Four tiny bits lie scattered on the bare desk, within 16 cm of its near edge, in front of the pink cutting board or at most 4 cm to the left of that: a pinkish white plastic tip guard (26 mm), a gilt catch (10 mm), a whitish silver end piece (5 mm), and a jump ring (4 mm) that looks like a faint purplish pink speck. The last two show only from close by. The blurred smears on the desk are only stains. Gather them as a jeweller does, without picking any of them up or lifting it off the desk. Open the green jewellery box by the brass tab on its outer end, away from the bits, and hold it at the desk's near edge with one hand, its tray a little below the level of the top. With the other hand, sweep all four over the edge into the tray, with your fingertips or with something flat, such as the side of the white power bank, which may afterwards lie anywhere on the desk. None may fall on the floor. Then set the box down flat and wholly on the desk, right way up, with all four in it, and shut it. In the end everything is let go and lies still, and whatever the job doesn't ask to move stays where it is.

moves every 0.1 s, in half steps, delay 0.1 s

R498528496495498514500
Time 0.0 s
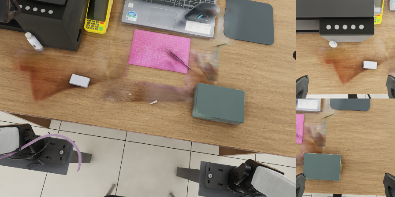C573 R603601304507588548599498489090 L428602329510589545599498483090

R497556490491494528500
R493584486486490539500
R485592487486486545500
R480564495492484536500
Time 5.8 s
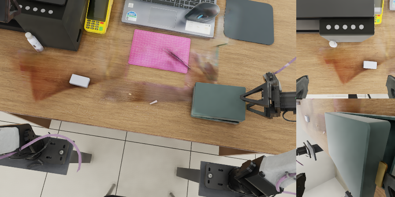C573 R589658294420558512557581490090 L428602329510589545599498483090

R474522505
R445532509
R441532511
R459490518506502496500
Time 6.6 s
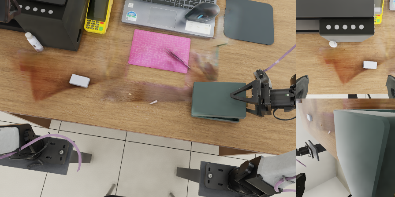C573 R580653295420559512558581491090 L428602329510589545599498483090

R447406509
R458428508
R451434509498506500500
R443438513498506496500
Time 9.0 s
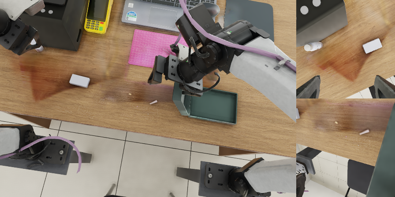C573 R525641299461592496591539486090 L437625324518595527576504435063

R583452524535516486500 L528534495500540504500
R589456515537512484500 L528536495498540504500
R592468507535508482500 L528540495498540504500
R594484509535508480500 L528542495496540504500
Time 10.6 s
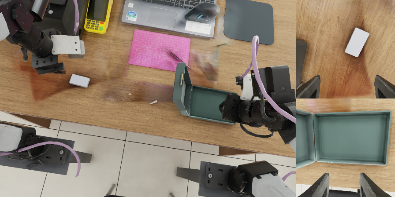C573 R575655286493595532598513483034 L450652320517598504512502401063

R566530534543500476500 L517544489494538508500
R564526533543500476500 L517540489494536508500
R550510539539500480500 L511530491496528506500
R546502540537500480500 L509524490496524506500
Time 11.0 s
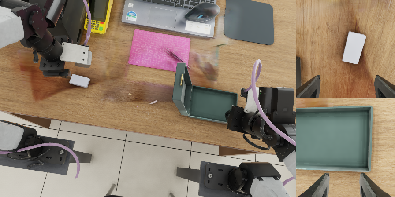C573 R583664283499592539598508484034 L452658319514599499495500400063

R542496542535500482500 L509522490496520506500
R540498538533500484500 L509524488494520506500
R536496536531502486500 L507522486494518506500
R530490538531500486500 L503518488494514504500
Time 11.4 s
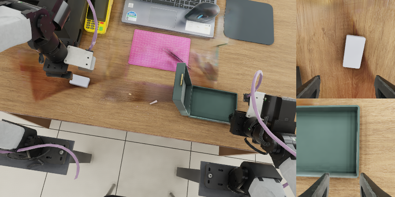C573 R587668283504590544599504484034 L454661319512599498486500401063

R526488537529500487500 L503514488494512504500
R524486537529500487500 L503514488494512504500
R524488535527502489500 L505514486494512504500
R524488533527502489500 L503514486494512504500
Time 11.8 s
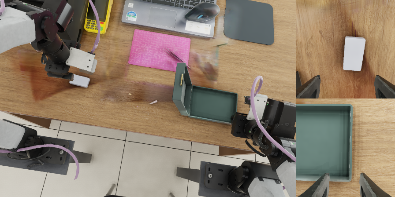C573 R589670283506588547599502485034 L454662319511599497482499402063

R524486533527502489500 L503514486494510504500
R520480535527502489500 L501510486494508504500
R516476537524502491500 L501508486494506502500
R514476537522502491500 L499506486494504502500
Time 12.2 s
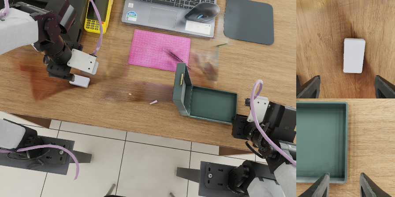C573 R591671283507587548599501485034 L455663319510599497479499402063

R514476535522502493500 L499506486494504502500
R514476535522504493500 L499506486494502502500
R512478531520504493500 L499504488494502502500
R511482527516502495500 L499504488494502502500
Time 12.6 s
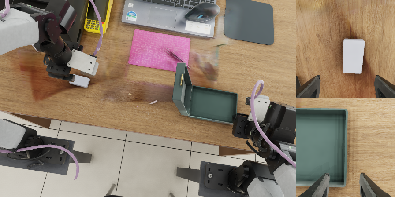C573 R591670285508585552599500485034 L455664319510599497478499402063

R509486519510502497500 L499502490
R507492512506502496500 L498500492
R504494506 L498500496
R502498502
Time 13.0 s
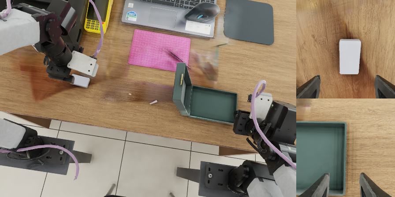C573 R592668287509582557599500485034 L455664318509599494477497403063

hold
hold
hold
hold
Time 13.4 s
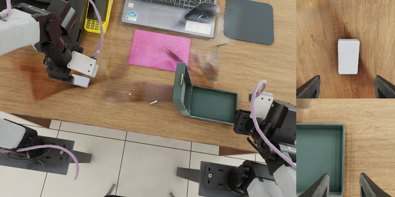C573 R593668287510582557599499484034 L455664317509599494477496403063

hold
hold
R498522498 L502516500
R496540498 L502532500
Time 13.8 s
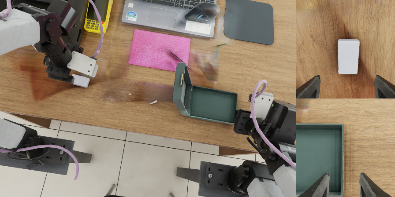C573 R593668287510582557599499484034 L455664317509599494477496403063

R496536500 L502532500
R498532506 L504534502
R501520516508500500500 L506530508506500498500
R501522516508500500500 L505530510506500498500
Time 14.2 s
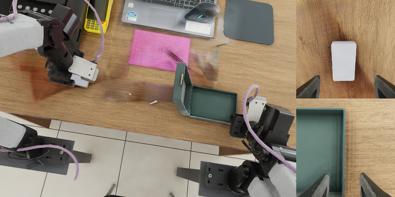C573 R592676286510583555599499484034 L454670316508599492477494403063

R501516514508500500500 L505524510
R501502514508500498500 L505520510506500498500
R500500508 L505518510506500498500
L506520506
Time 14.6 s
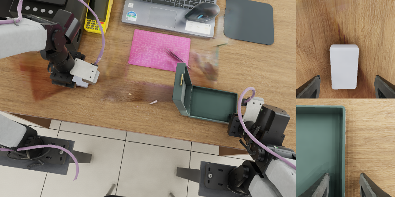C573 R592678287510582556599499484034 L454673316509599492477494403063

L506522506
L506520506
L506518506
L506512508
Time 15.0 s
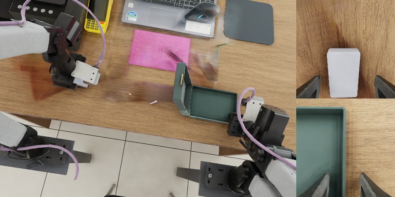C573 R592678287510582557599499484034 L454676316509599492477494403063

L504506506
L504504506
L504502504
L504502504
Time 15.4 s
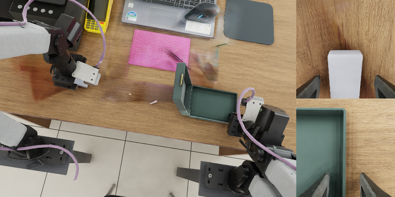C573 R592678287510582557599499484034 L454677316509599493477495403063

L504502504
L502502504
hold
hold
